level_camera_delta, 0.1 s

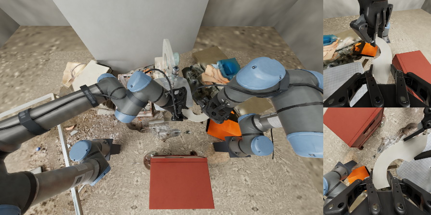R 245 485 168, 1 100 -1, -70 1 72, 42. L 134 487 172, 70 71 -12, -17 0 -99, 51. Camera 1154, 1 92 39, 100 -1 0

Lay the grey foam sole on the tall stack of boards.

R500500500500500500467 L500500500500500500460
